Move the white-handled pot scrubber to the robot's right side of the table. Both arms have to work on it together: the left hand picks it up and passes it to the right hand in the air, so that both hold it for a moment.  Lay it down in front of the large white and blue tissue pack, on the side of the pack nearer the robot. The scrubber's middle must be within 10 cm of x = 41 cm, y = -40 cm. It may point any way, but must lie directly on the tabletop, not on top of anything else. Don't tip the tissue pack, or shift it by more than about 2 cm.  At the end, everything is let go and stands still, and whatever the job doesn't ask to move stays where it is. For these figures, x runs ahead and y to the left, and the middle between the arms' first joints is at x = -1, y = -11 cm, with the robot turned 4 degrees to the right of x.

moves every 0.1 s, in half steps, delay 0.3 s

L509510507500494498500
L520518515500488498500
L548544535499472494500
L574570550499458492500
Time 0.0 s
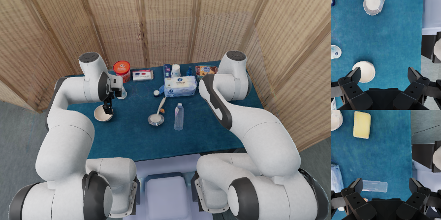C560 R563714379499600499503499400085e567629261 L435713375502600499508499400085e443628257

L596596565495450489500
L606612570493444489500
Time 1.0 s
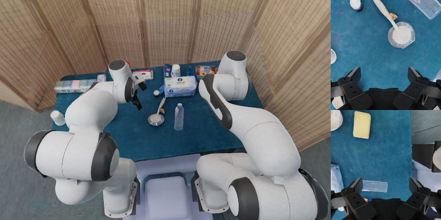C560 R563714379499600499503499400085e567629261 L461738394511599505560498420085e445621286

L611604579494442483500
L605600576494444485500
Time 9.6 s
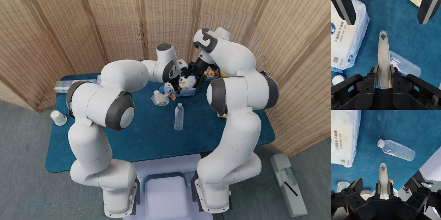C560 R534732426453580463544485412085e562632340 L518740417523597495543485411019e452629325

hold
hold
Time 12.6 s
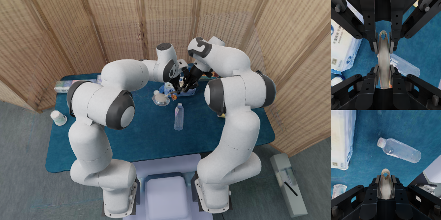C560 R528743422452580463544486412019e560633341 L519741417524597494543484411019e452629326

R504498501
R504498501
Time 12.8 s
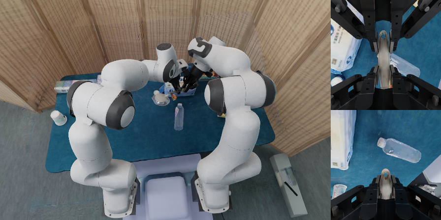C560 R528743422452580463544486411018e560633341 L519741417524597494543484411019e452629326

R504498501
R504498501
R504498501
R504498501
R504498501
R504498501
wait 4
L498500498500500500540
L498500498500500500540
L496492499500500500540
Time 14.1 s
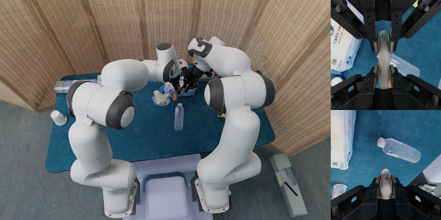C560 R528743422452579463544486411018e560633341 L519740417525597495543484411019e452629326

L494486499500500500540
R506506501500494498490 L482448502500500500540
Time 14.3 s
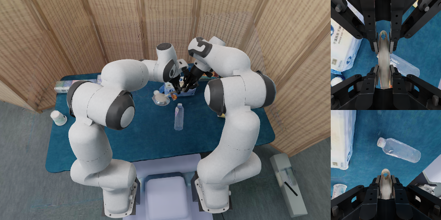C560 R529743422452579463544486411018e560633341 L519740417524597495543484411024e452629326

R516512500500486500490 L469412504500500500532
R556530505498470500490 L433408501500500500520
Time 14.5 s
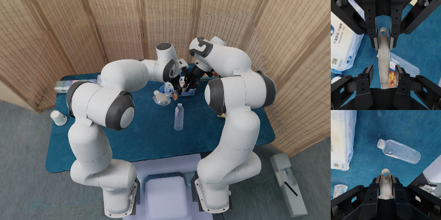C560 R530743422452580464544486411018e561633341 L519739417524597495543484411047e452629325

R593548510496456497490 L403412501500500498507
R625566517494446499490 L377440498
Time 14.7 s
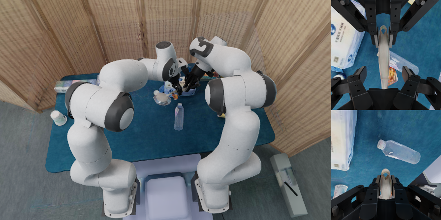C560 R531743422452580464545487412018e561633341 L517735417524597494543484411077e451627322

R638578524494442499490 L362466492
R642584527492440499490 L359486485
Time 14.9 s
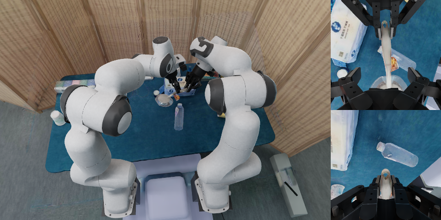C560 R536744422456581461553488416018e561634343 L511727416524597494543485411085e450625317

R638584526492438499490 L361492482
R618598524492444499490 L365490480
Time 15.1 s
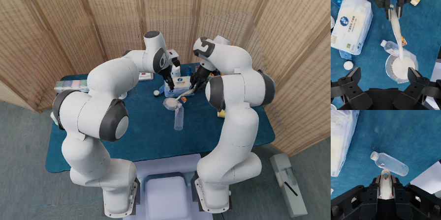C560 R544747423460581456562488422018e563637346 L503723417524597495542485411085e448624313

R598610523494452499490 L367484482
R560612516494468499490 L367482482
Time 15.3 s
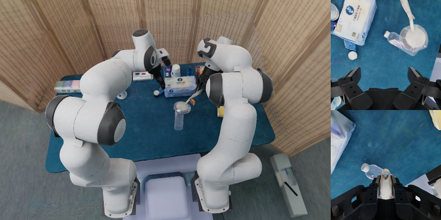C560 R555753424468581451573488432018e564641352 L491721416524597494543484411085e447623308

R531608512494480499490 L367480484
R511590510496488497490 L411488490
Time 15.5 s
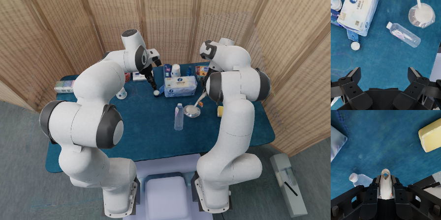C560 R565760425475581446581488443018e566647358 L480720414524597494543484411085e445622305

R503572508498492498490 L452496498
R499552508 L490504503
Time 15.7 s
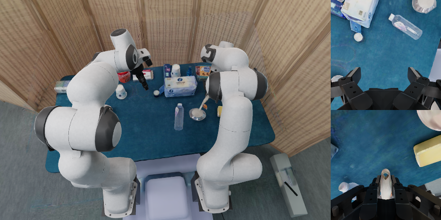C560 R570768426478580444585487449018e567652362 L469718412524597494543484411085e444621301

R497540508 L507508505
R495528507 L511508508
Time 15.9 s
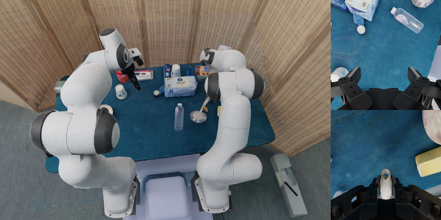C560 R571776426480579443586487451018e567657366 L460716411525597495543484411085e443621299

R495522505 L509508507
R495518505 L507506509
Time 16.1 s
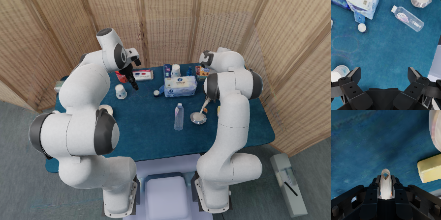C560 R572778426480579442587487452018e567658367 L459716411525597495543484411085e443621298

R495514505 L505506509
R495512505 L503506510
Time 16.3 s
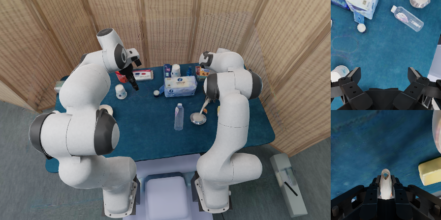C560 R572780426480579443587487452018e567659367 L460716411525597495543484411085e443621298

R495512505 L503506510
R496512503 L501506510
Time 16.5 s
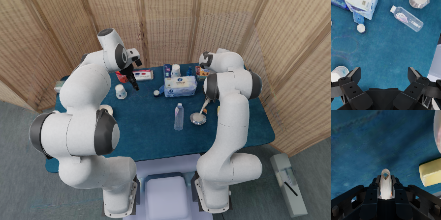C560 R572780426480580443587487452018e567659367 L460716410525597494542484411085e443621298

R496512503 L501506510
R498510502 L501504508
R502506502 L499502506
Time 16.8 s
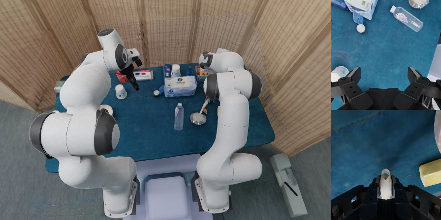C560 R571780427481580443587487453018e567660367 L461716411525597494542484411085e443621298

L499498506
L499496504
